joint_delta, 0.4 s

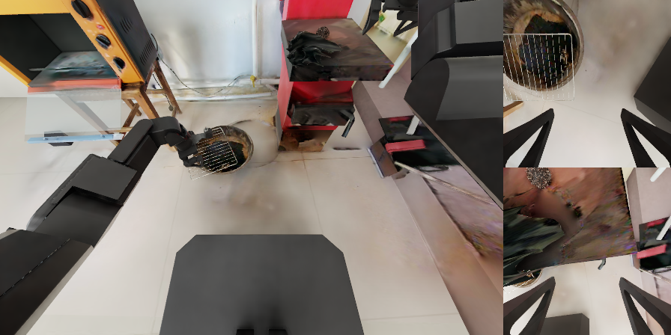R joints -76 16 6 -35 -11 2 85, 815 -363 692, 43 -6 -90, -14 -99 0, 88. L joints 34 -29 -29 64 33 -56 -72, 580 246 369, 8 -18 -98, -92 -40 0, 90. Torso joints 260. Base. Camera 219 26 898, 50 0 -86, 0 -100 0

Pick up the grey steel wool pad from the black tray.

R500500500500500500500499 B519506500
